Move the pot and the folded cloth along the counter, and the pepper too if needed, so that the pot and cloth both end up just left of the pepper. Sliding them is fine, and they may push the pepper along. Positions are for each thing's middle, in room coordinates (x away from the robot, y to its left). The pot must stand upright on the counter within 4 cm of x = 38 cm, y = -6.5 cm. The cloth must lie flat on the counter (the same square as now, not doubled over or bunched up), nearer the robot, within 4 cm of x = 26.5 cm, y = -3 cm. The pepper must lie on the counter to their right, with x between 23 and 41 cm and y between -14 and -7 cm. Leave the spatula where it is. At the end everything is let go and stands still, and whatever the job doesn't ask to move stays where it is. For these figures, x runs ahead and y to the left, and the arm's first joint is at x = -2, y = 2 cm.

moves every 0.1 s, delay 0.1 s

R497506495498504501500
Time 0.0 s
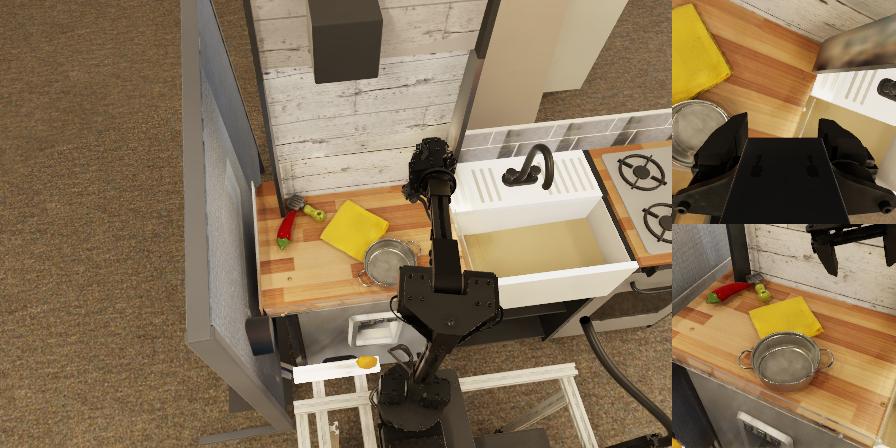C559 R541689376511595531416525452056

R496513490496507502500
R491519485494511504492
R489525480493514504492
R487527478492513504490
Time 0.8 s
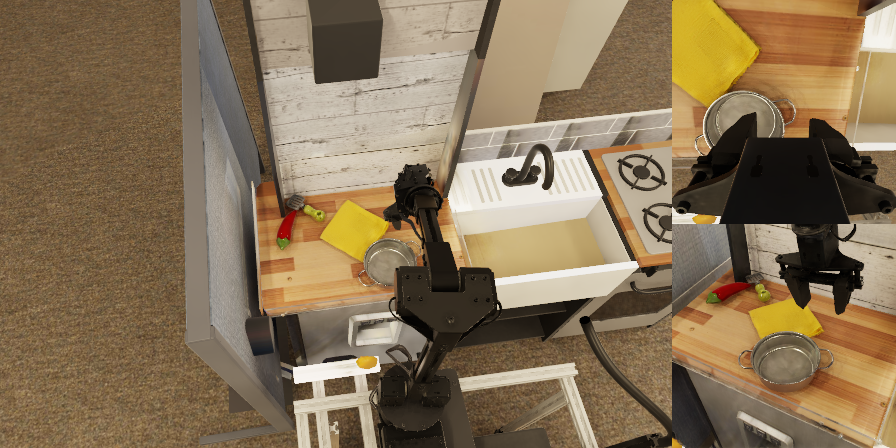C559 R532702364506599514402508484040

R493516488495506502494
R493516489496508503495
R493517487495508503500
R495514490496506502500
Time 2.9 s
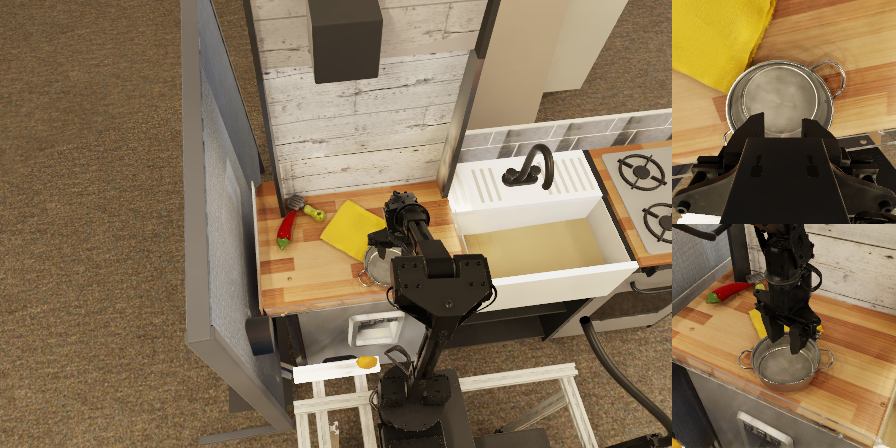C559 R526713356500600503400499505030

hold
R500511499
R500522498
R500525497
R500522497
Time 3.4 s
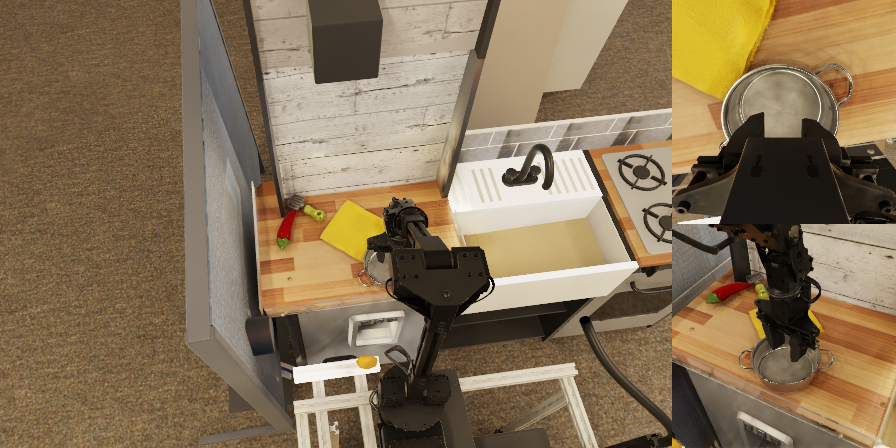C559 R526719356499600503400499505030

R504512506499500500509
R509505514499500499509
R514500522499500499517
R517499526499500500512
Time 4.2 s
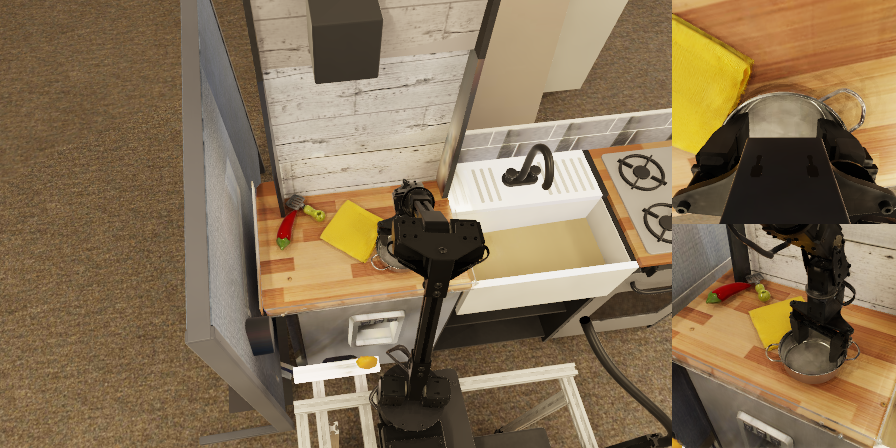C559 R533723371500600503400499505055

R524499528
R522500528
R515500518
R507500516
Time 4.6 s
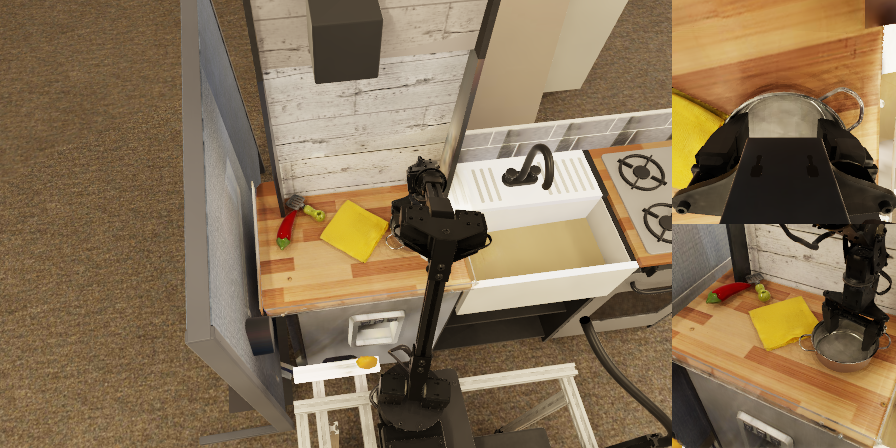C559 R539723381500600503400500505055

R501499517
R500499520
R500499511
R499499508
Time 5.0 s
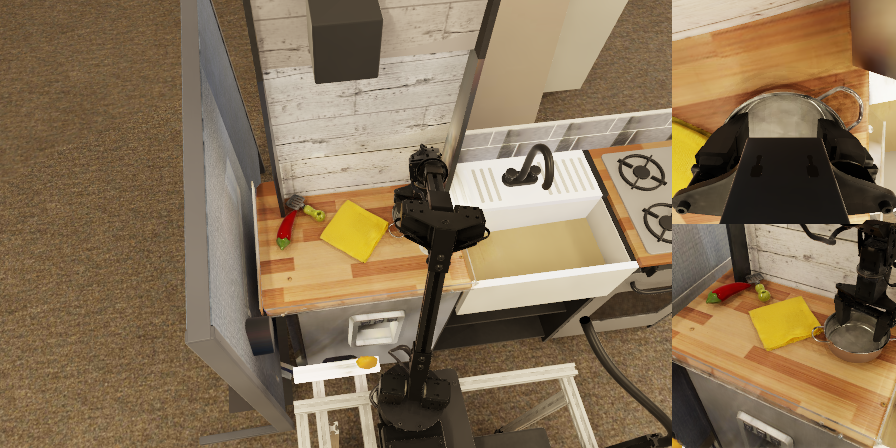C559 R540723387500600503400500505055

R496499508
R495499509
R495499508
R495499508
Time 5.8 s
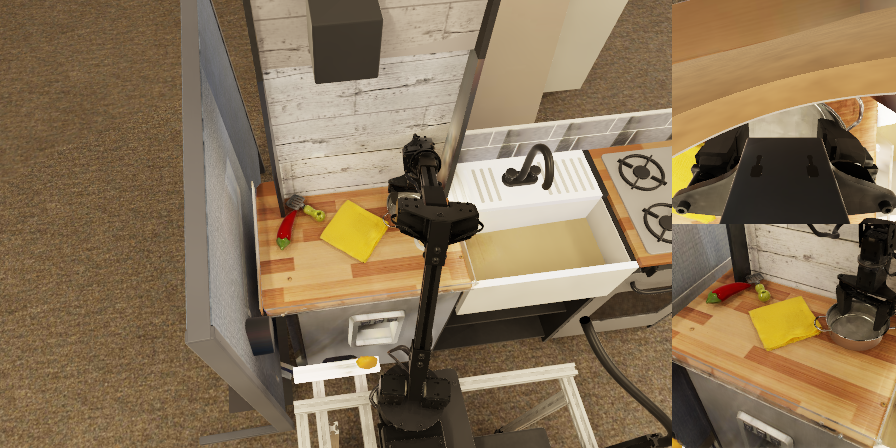C559 R537723392500600503400500506055

hold
hold
hold
hold
hold
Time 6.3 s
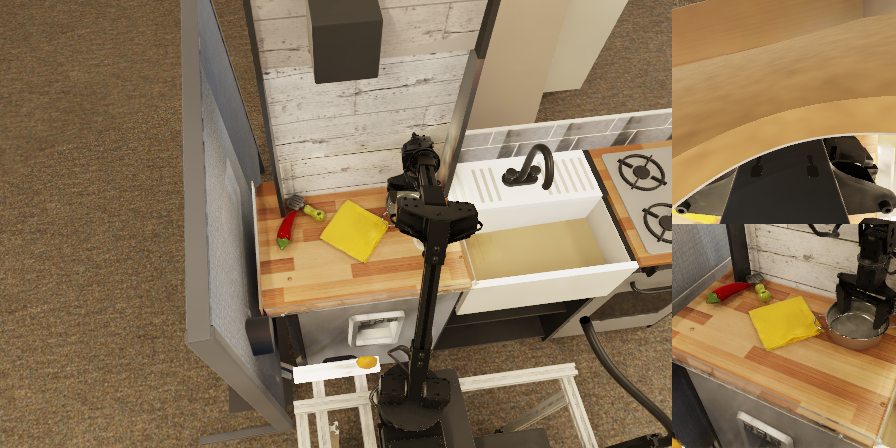C559 R537723392500600503400500506055

hold
hold
R500486500
R501474500
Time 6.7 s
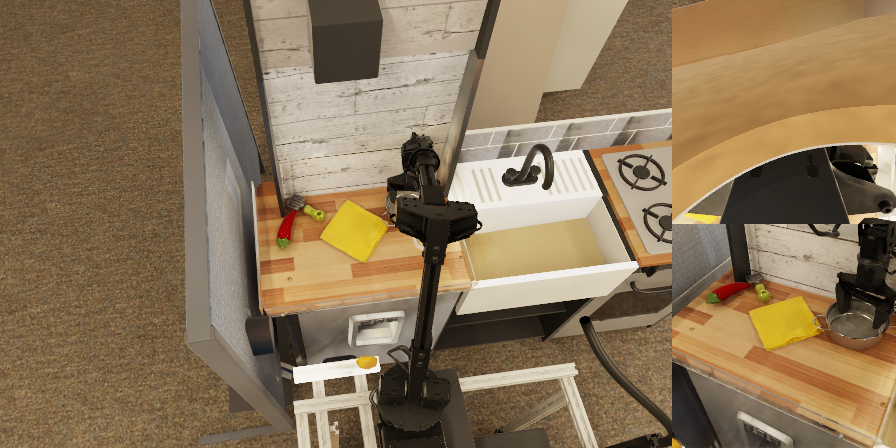C559 R537722391500600500400500505055

R496469498501503500500
R492468497502506500500
R485480492501511500500
R482492489501515501500
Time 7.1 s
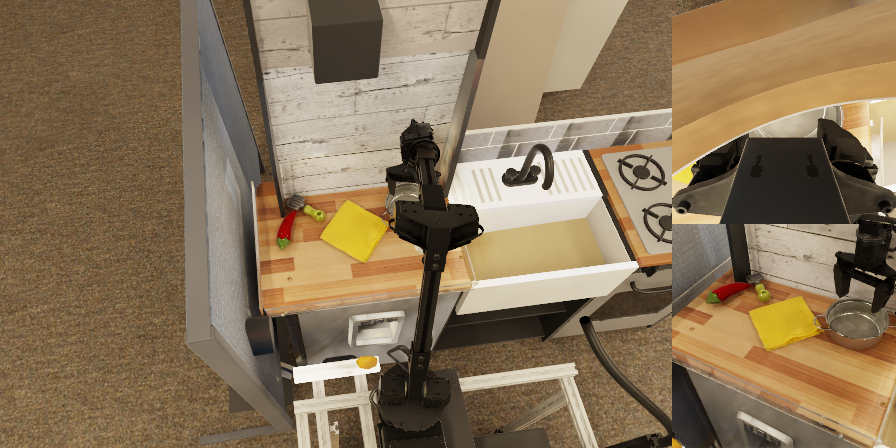C559 R534712391501600502401500516055

R479500486500515501500
R478502486501516500500
R478502486501516500500
R478502486501515500500
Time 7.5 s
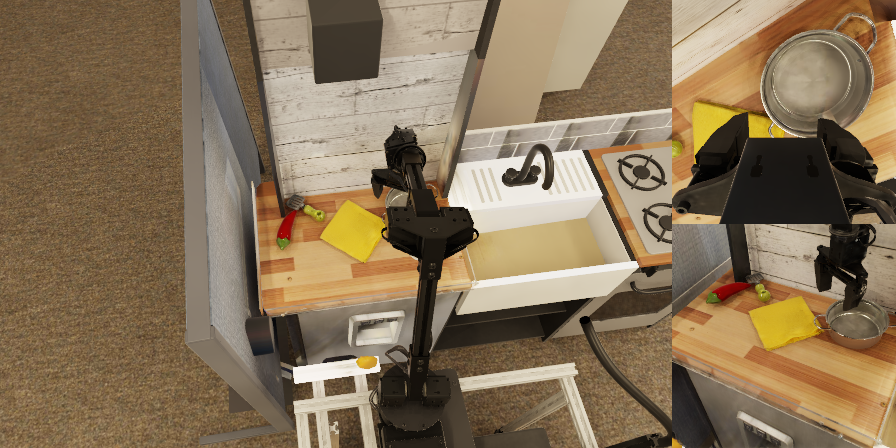C559 R525712385500600500408500540055

R478504486501512500500
R478506486501508500500
R482506487501505500500
R486506490
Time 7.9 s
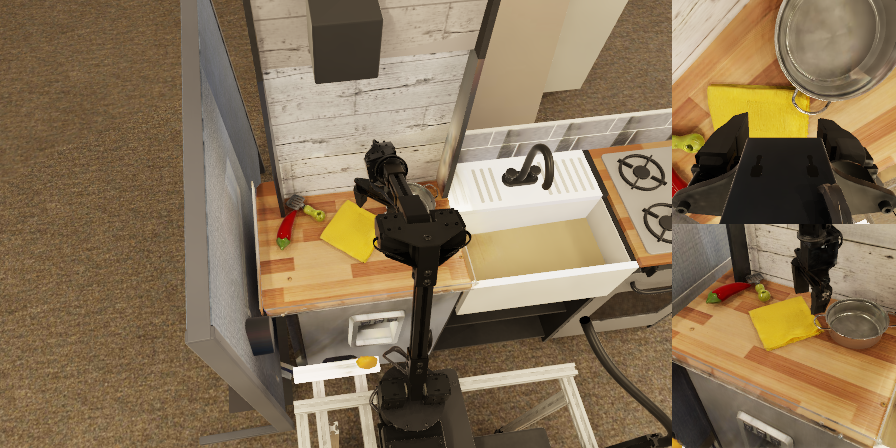C559 R516715380500600500415500553055

R489506493
R491505494
R493505495
R495504495
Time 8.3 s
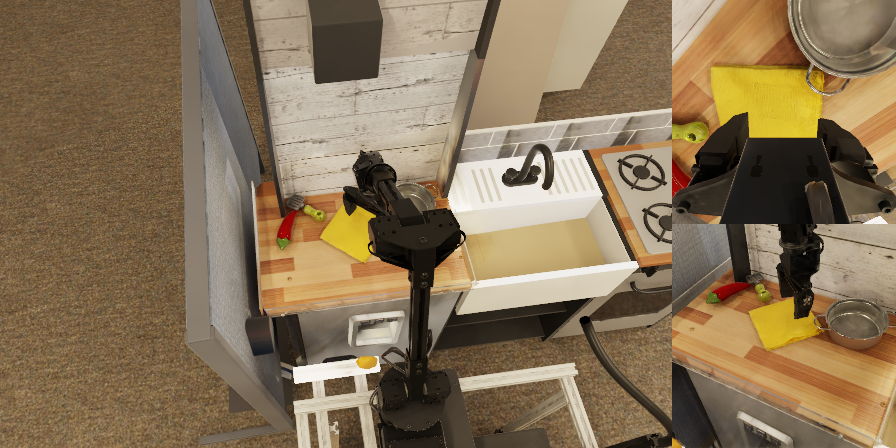C559 R512717378500600500415500553055

R495503496
R495503496
R495503496
R496503497
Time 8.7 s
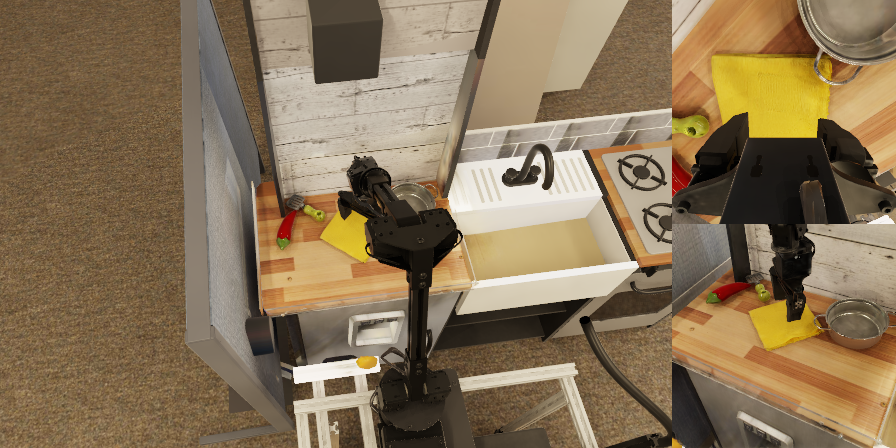C559 R510718376499600500416499554055

R499501499
hold
hold
hold
R502506500
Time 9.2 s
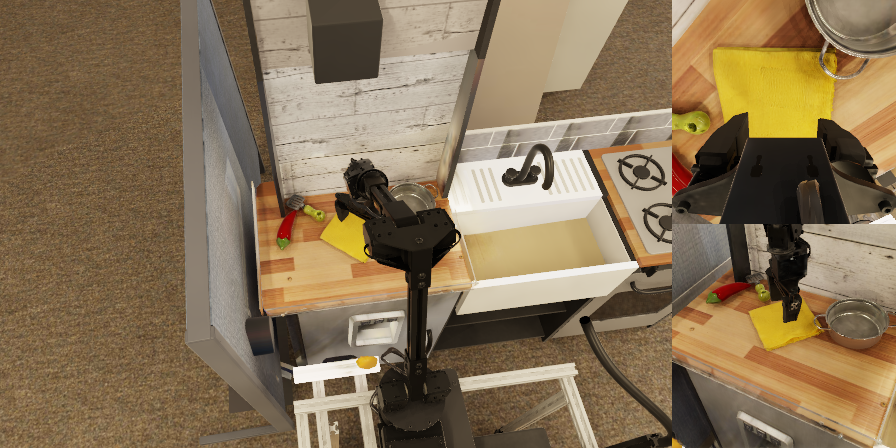C559 R509718376499600500415499553055

R501512501
R501516500
R502518499
R502516498
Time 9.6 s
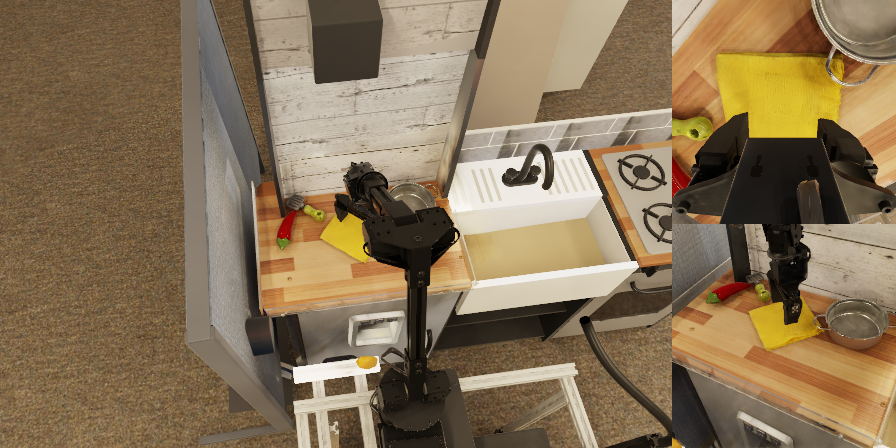C559 R509722377498600503415497553055

R502512499
R504507497499499499500
R506504494500497499500
R511503489500491499500
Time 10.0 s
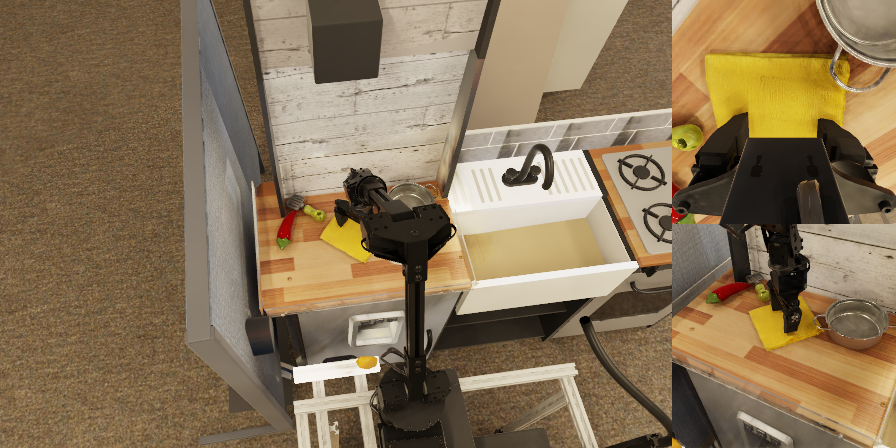C559 R509725375499600502415498553055

R515501485500487500500
R519500481500485500500
R523500479500485499500
R524500481500485499500
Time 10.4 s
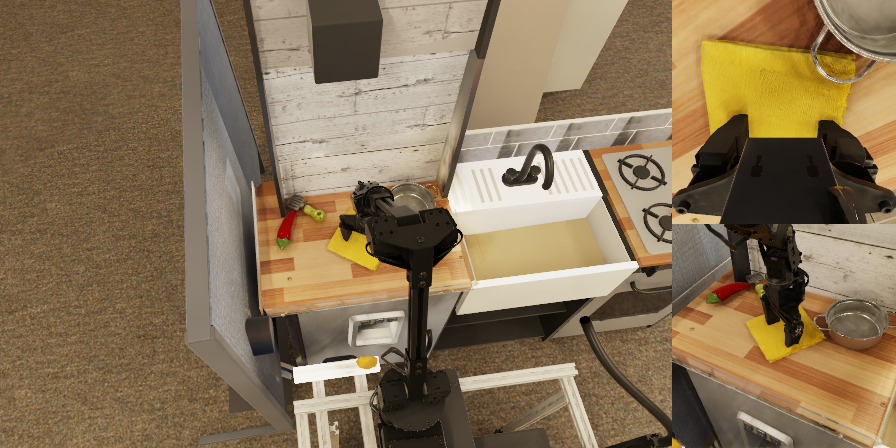C559 R514726368499600501405498532055

R524501484500485500500
R517501491500492500500
R515500494500492499500
R516500495500487499500
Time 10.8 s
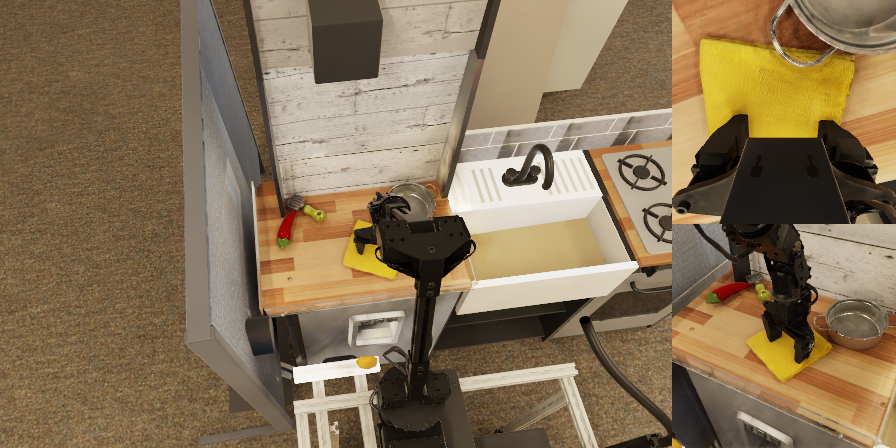C559 R520726364498600501401498514055

R513500496500491500500
R513501497500493500500
R512501497500491500500
R513501497500492500500
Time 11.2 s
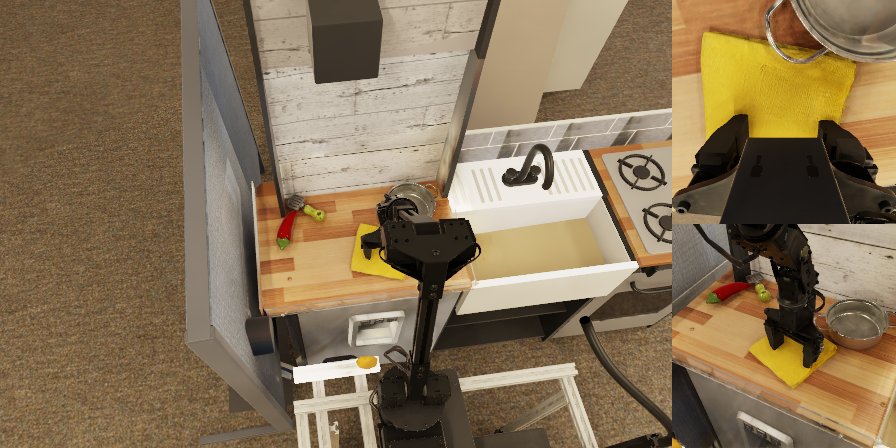C559 R525726362498600501400498499055

R511500498500495500500
R511500498500495499500
R511501497500493499500
R511501497500493500500
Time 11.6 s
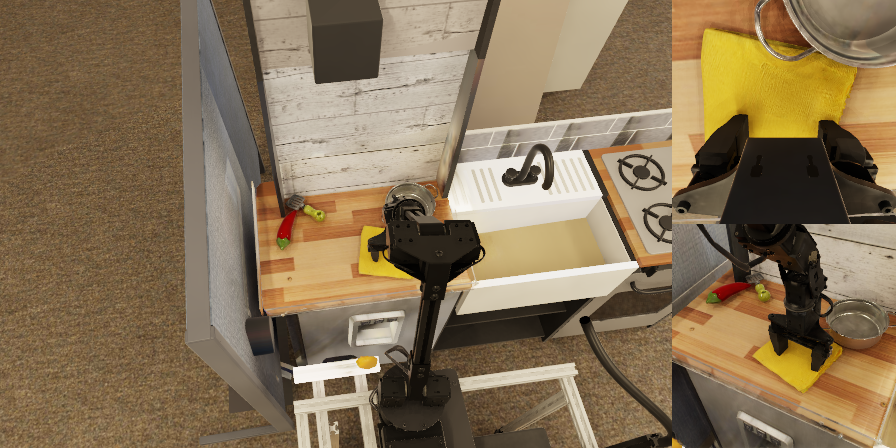C559 R528726362499600501401499489055

R510501498500495500500
R507500499
R504500499
R503501499
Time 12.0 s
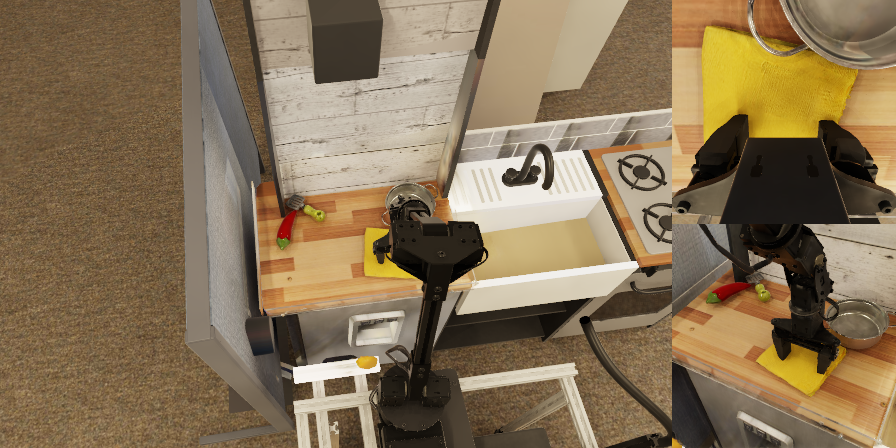C559 R529726361499600501401499485055

R503501499
R503500499
R502500499
hold
hold
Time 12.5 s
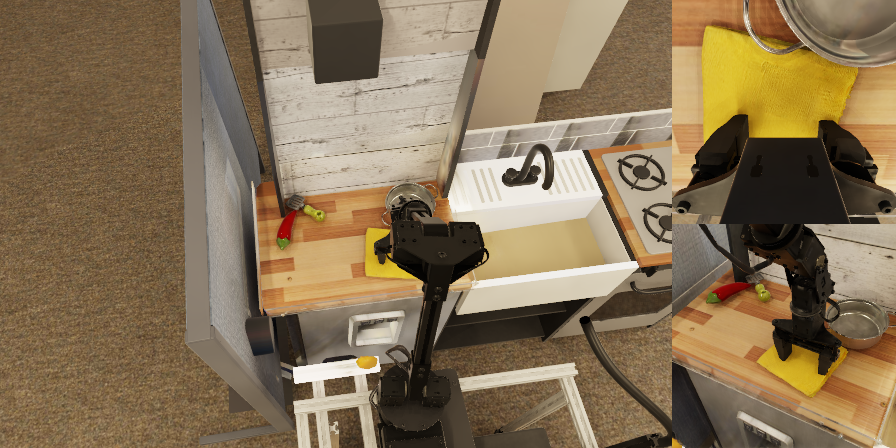C559 R530726361499600501401499485055

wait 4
R501488500
R501475500
R488468503501502500500
R474469507503503500500
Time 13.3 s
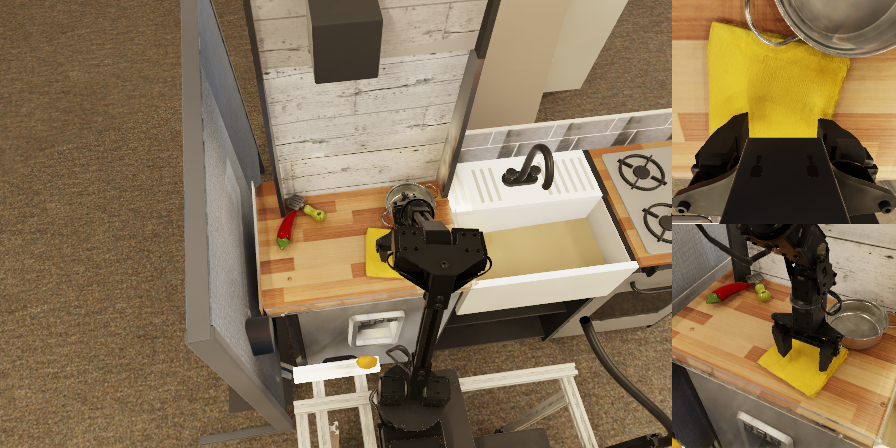C559 R530720360499600500401499487055

R464480510505503500500
R458491510505501500500
R460497508504501500500
R461497510504501500500
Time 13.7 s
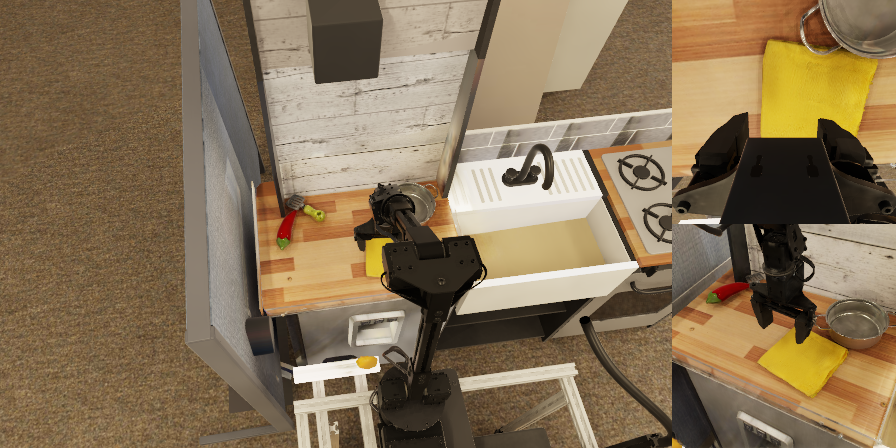C559 R517715363498600506400499494055

R459498510505501500500
R460499510505501499500
R459500508504501499500
R458499509504502500500
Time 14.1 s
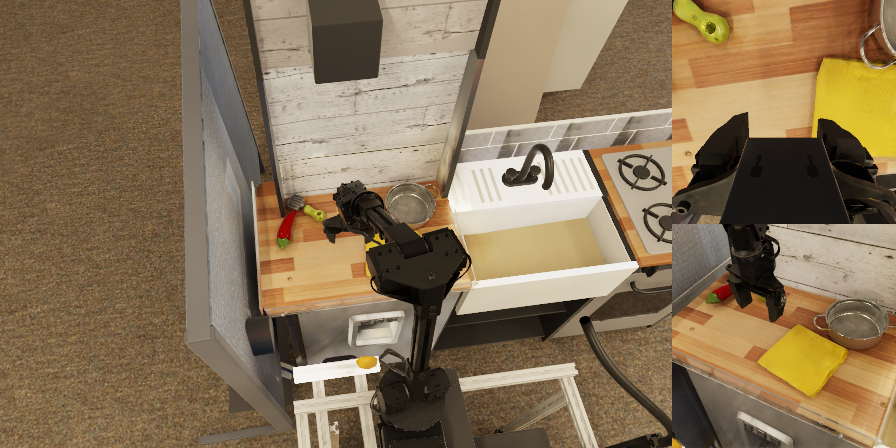C559 R503714366499599512400499500055

R459499508504501500500
R460499507504501500496
R462500506504501499500
R466500505503501499500
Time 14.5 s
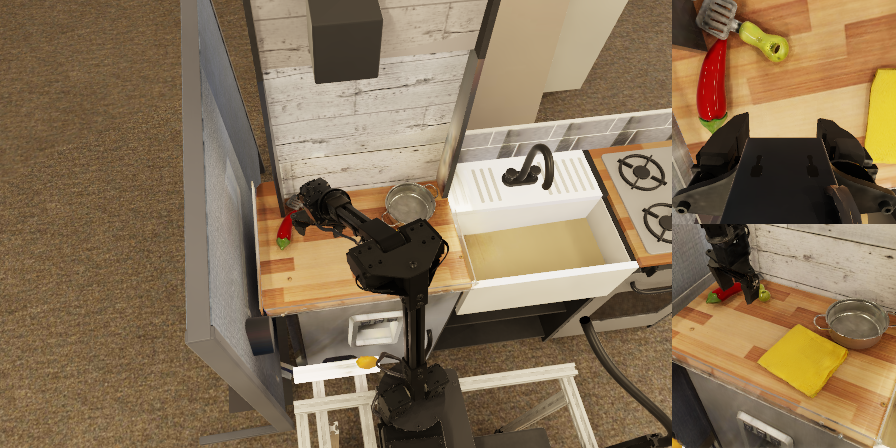C559 R489714370499598518400498506052

R473500503502500499500
R478499502502500499500
R481499502
R483500501501500499500
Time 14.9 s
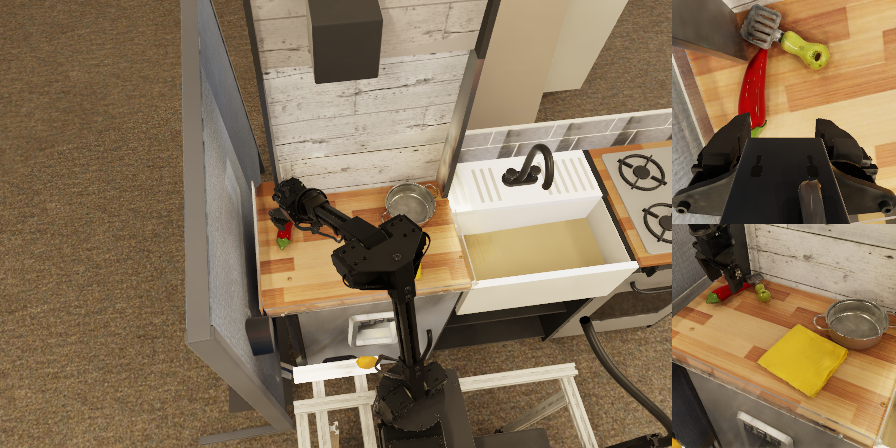C559 R481714371499598520400498507052

R486500501
R488499500
R488498500501500499500
R488499500
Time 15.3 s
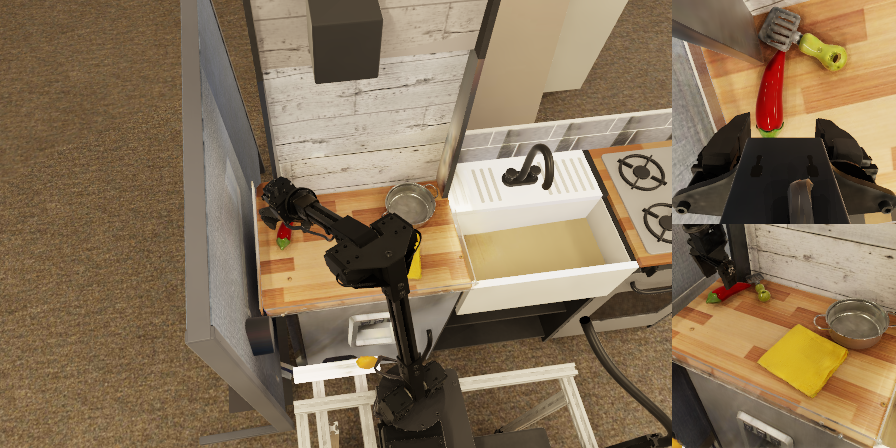C559 R477714372499598522400497509052

R488499500500500499500
R491499500
R494499499
R495500498
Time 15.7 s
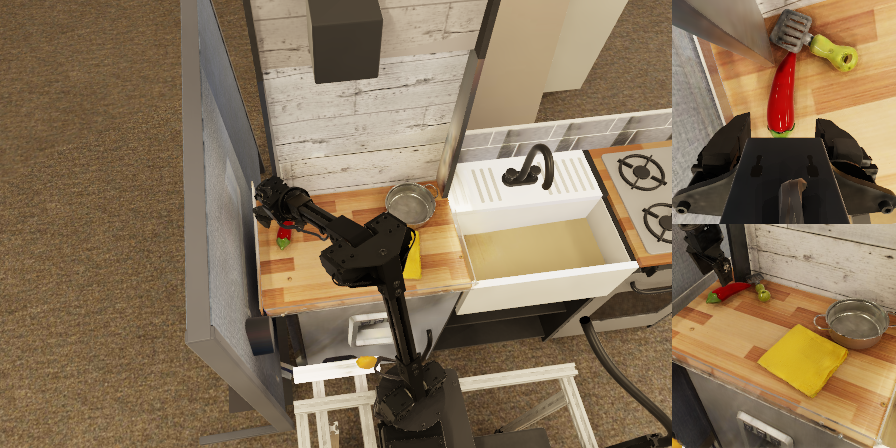C559 R475714373500598522400497510052

R495499499
R496499499
R496499499
R497499499
hold
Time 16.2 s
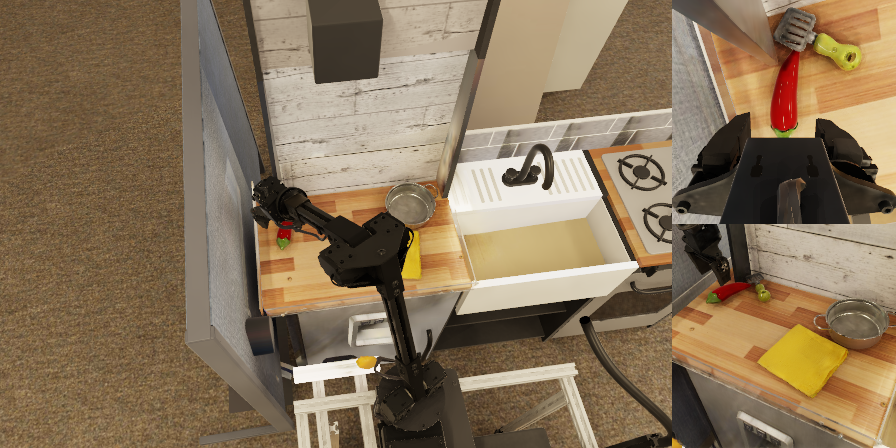C559 R474714372500598522400498509052

hold
hold
hold
R501508502
R501516503
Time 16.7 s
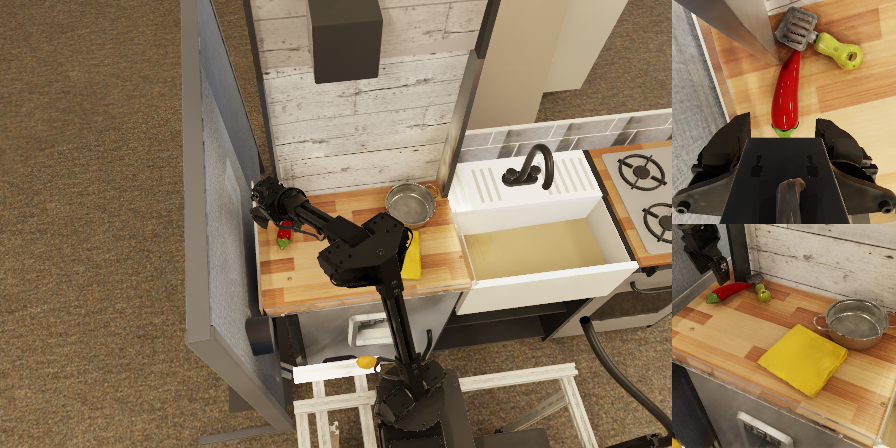C559 R474715372501598521400499509052

R500513502
R500512503
R500511504501499501500
R501513504
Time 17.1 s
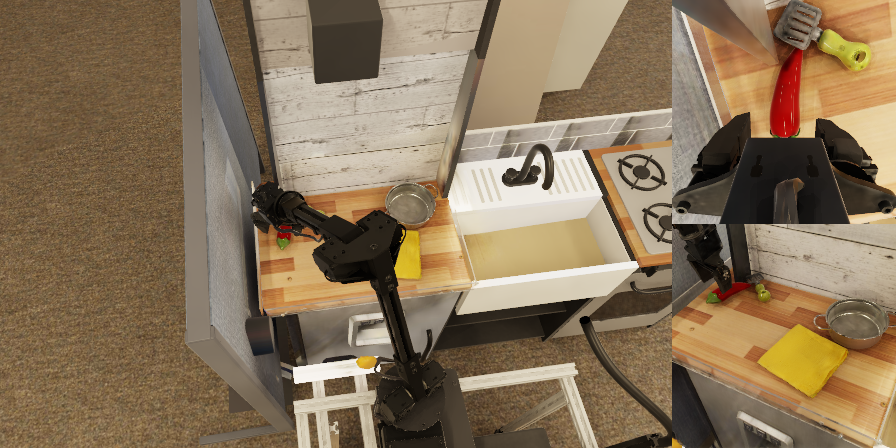C559 R474720373501598521400500508052

R501510504
R501506503
R501505503
R501506504
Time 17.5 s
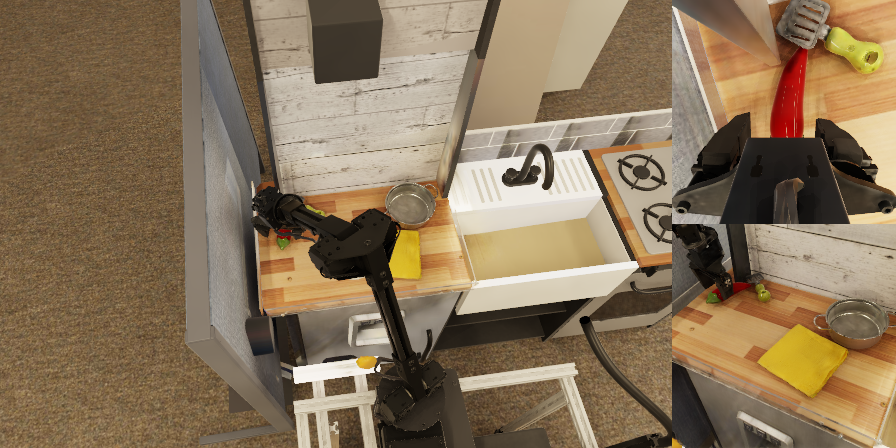C559 R474723373501598521400500507052

R501508504
R501508504
R501505504
R501501504501501501460
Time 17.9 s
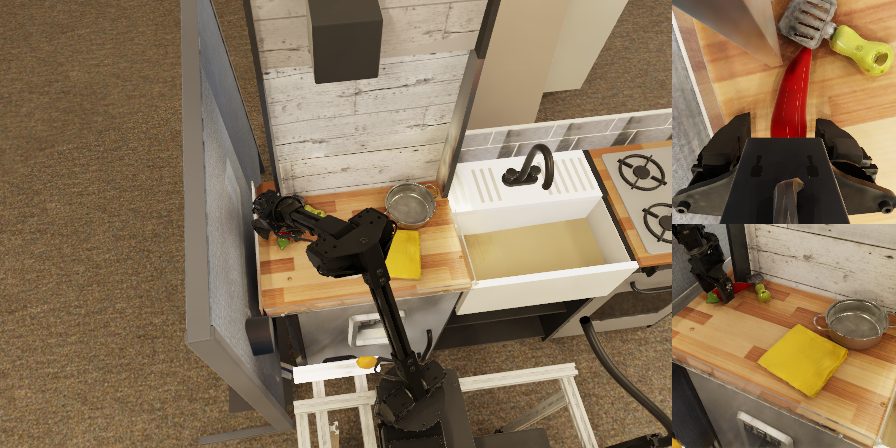C559 R473726373502598520400500506052

R501500504502501501460
R502500503501500501473
R501500503501500502486
R501500503501501502487
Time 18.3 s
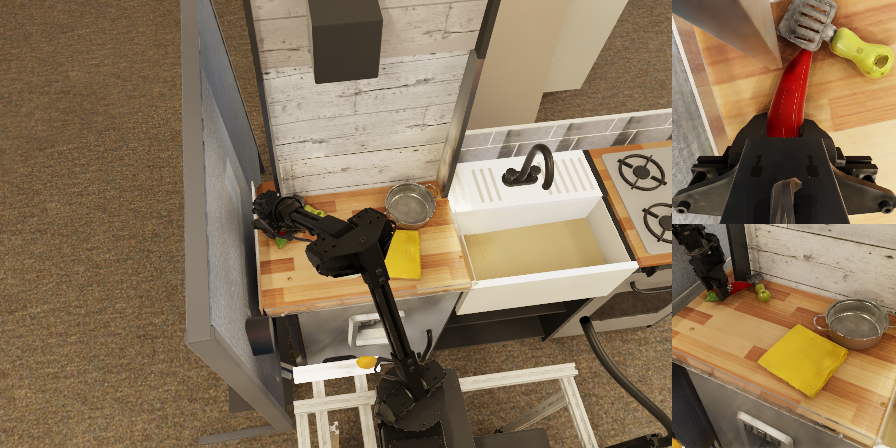C559 R473725374501598522400500507025

R502500502500501501488
hold
hold
hold
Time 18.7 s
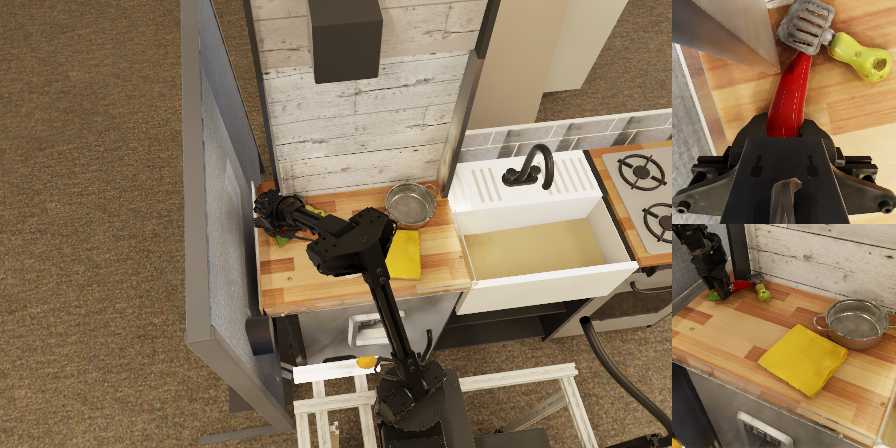C559 R474725374501598522400499507025

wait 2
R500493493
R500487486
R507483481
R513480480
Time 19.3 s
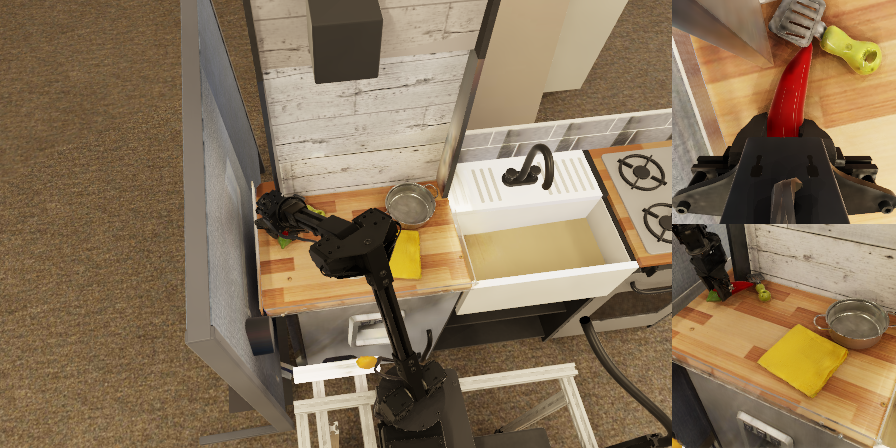C559 R476723371501598522400500507024

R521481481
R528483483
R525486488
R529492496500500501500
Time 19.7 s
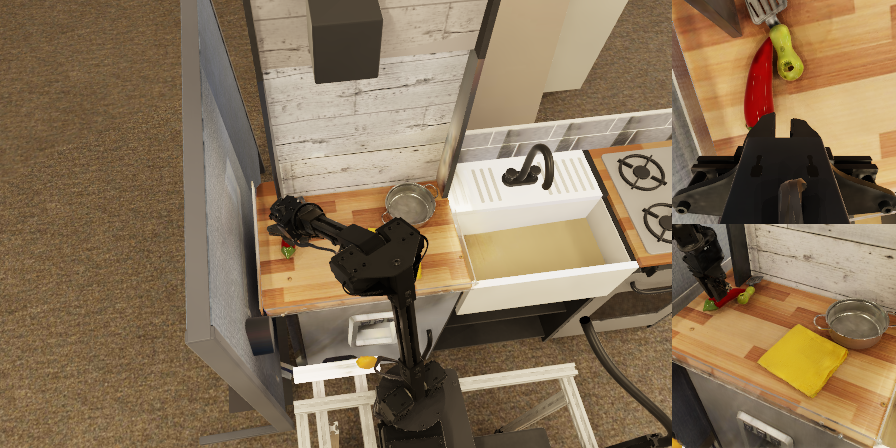C559 R485716365502597522400501506013

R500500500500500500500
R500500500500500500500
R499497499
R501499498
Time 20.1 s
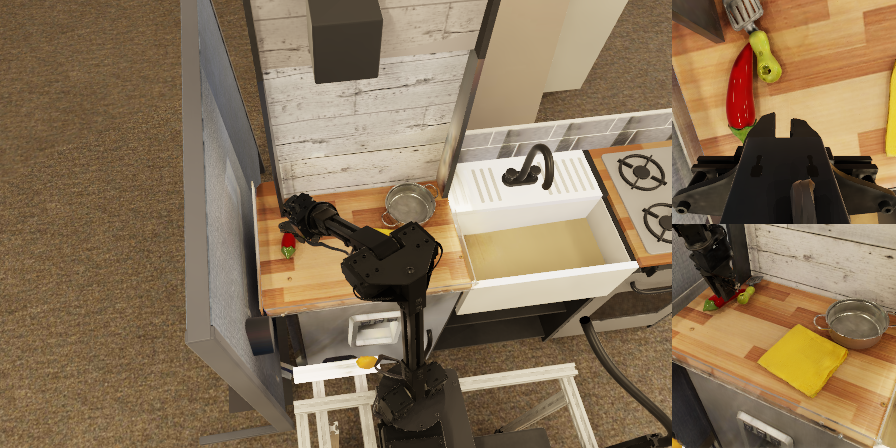C559 R487715366500597523400499504013

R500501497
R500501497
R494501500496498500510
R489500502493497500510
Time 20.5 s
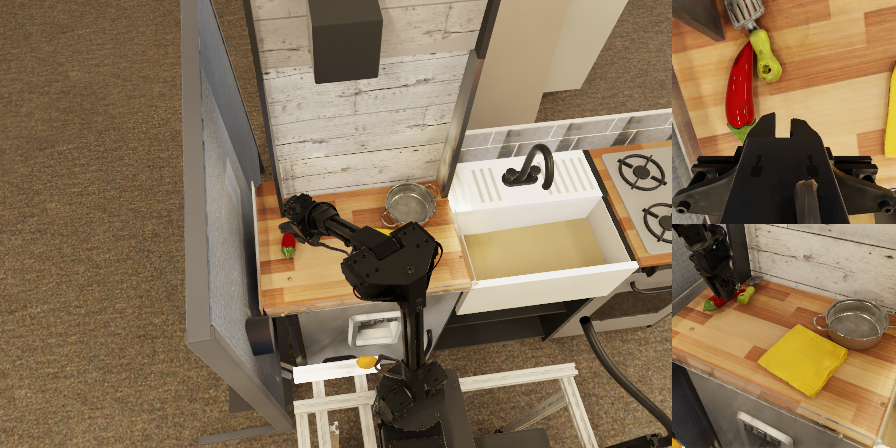C559 R487715365500598522400499503016

R485499505491498500521
R485501505491498499516
R486501505492498499509
R490501502494499500500
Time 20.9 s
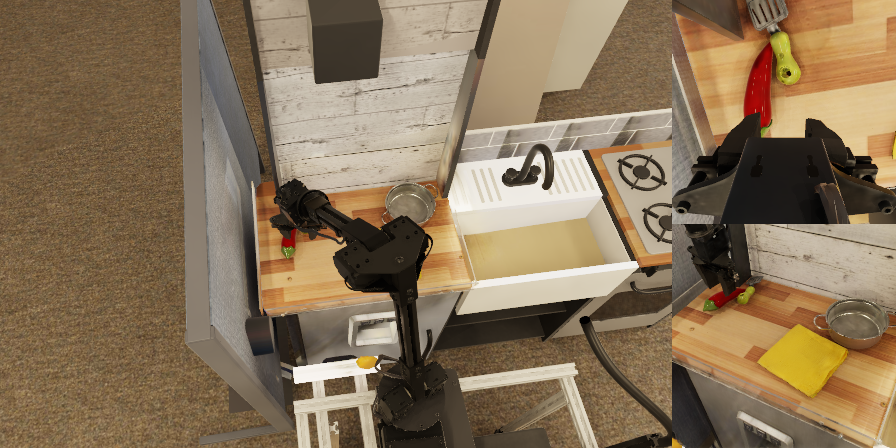C559 R482714368500599512400500500037

R491501501495499500513
R492500501495498500513
R491500501495498500508
R491500501495499500500
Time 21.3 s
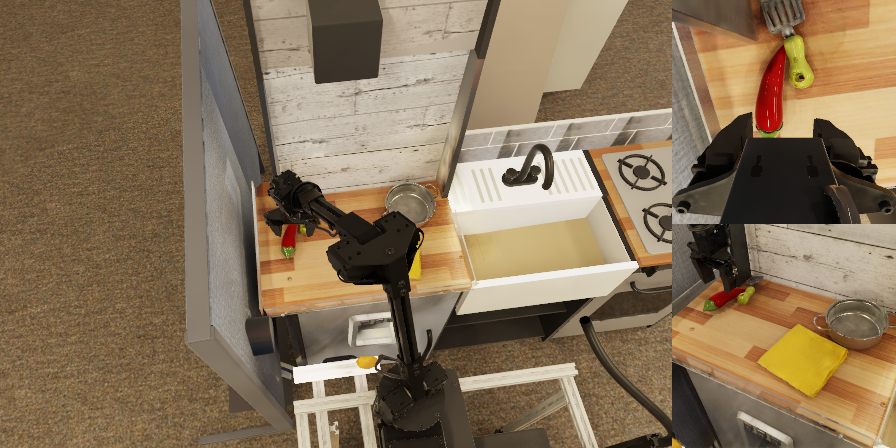C559 R480714369499600507400500498049

R491500501495499500500
R493500500496499500500
R495501499
R497500498
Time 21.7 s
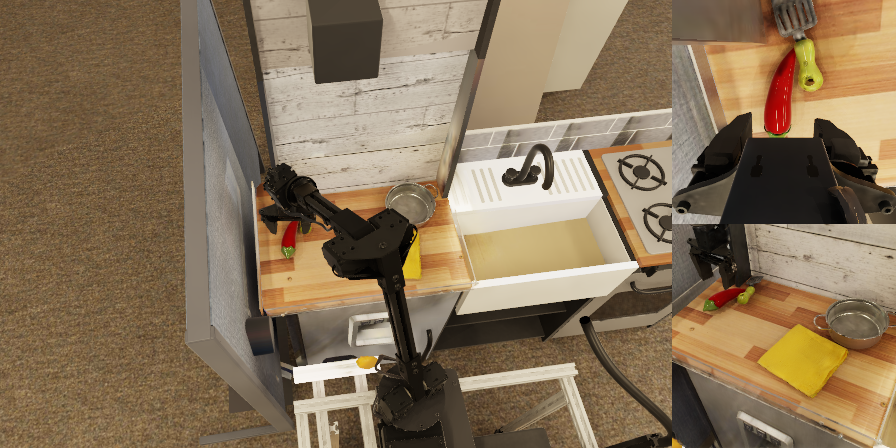C559 R478714370499600503400500497050

R497499497
R497500497
R497500497
R498500498
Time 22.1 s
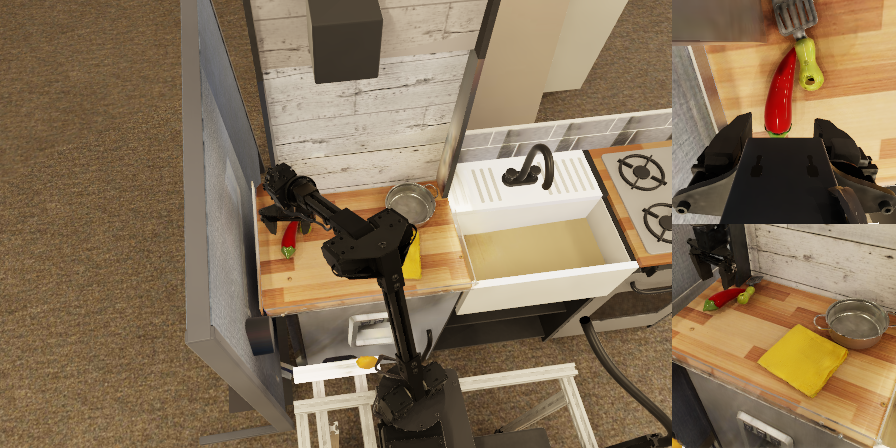C559 R478714370499600503400500498050

R498500498
hold
hold
hold
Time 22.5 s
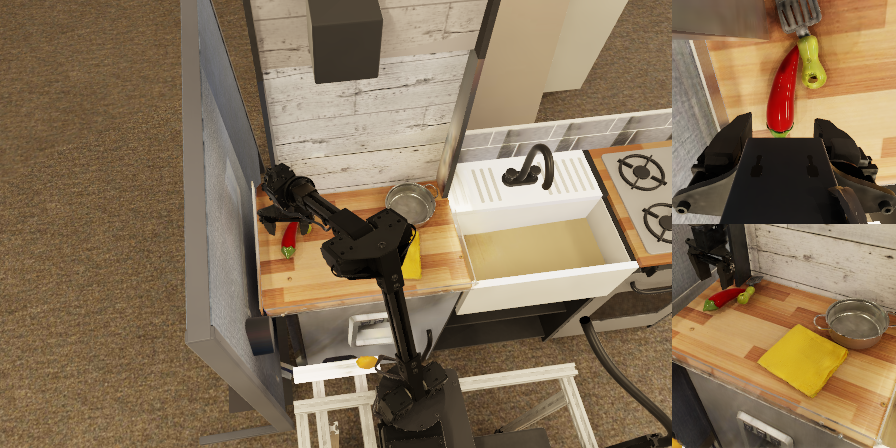C559 R478714370500600502400500497050

hold
R498508497500501500500
R497516493
R498513494500502500500
R500513496
R501513499
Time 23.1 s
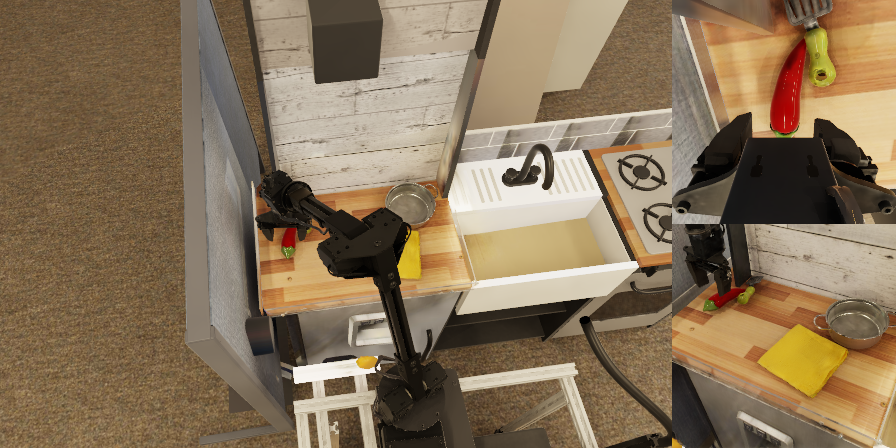C559 R476717369499600502400499498050

R501515498
R501512499
R501510499
R502510499
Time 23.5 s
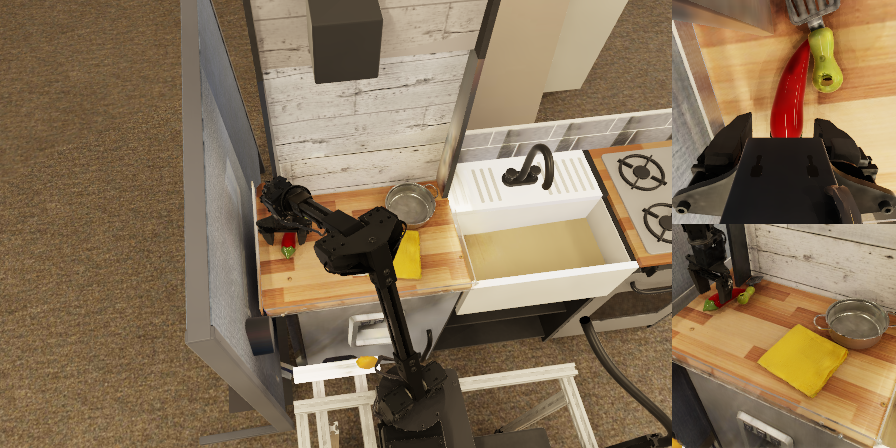C559 R476722368499600501400499498050

R502510499
R502510499
R502509500
R502506499500500500462
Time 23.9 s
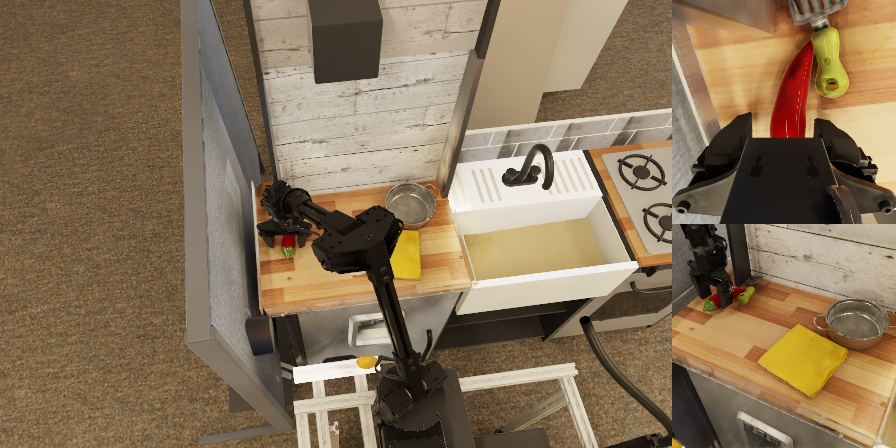C559 R476725368499600501400499498050

R502503500501500500462
R501501500501500500475
R502502500501500500487
R502502500500500500488
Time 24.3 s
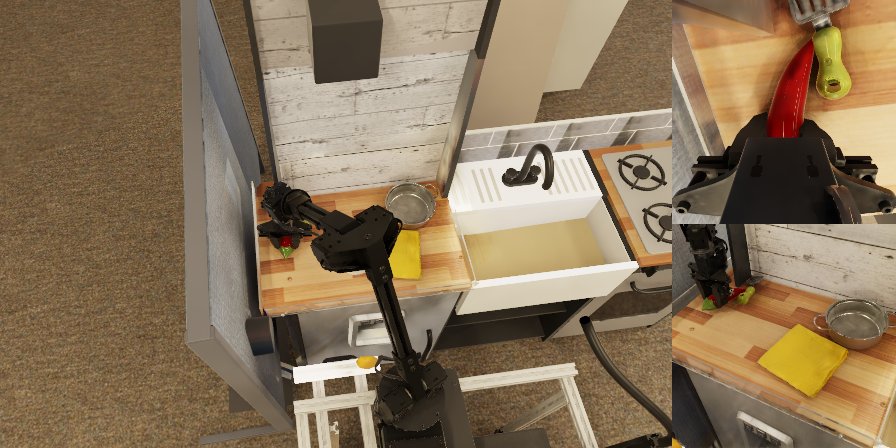C559 R476725368499600501400499498025

R502502500500501500488
R502502500
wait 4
R500498492
R500496484
